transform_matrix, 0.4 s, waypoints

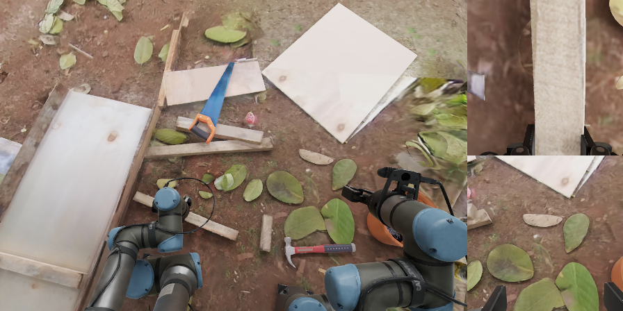R 373 -339 426, 49 2 -87, 0 -100 -2, 88. L 247 221 35, 0 0 -100, 99 -15 0, 41. Camera 124 -15 1135, 37 8 -93, 20 -98 0
right matrix: 0.873 0.005 0.489 0.373 -0.004 -1.000 0.016 -0.339 0.489 -0.016 -0.872 0.426; gripper: 0.088
left matrix: 0.152 0.988 -0.002 0.247 0.988 -0.153 -0.004 0.221 -0.004 -0.001 -1.000 0.035; gripper: 0.041

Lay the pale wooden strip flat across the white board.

left matrix: 0.153 0.988 0.006 0.249 0.988 -0.153 -0.003 0.222 -0.002 0.006 -1.000 0.039; gripper: 0.001
